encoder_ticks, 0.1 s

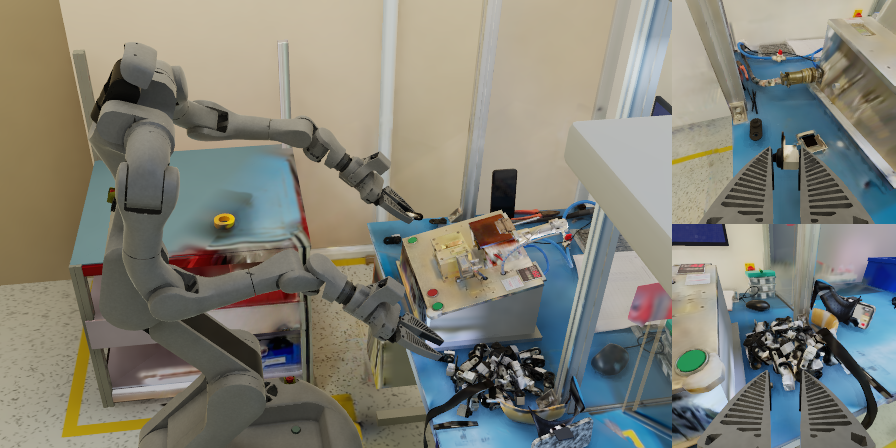R joints -81 4 -8 -109 11 -34 -34, 459 -256 72, 80 -31 -51, -36 -93 0, 40. L joints 62 47 16 -92 -42 36 -8, 524 298 74, 74 -26 -63, -33 -95 1, 34. Base. Camera 25 -1521 1324, 13 82 -56, 99 -15 0
1122,2090,1953,812,2176,1658,1659,40,2754,2583,2232,1005,1565,2453,1952,34,0,0,2048

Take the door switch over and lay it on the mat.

1123,2091,1953,814,2174,1662,1659,42,2735,2542,2223,1032,1596,2484,1972,0,0,0,2048
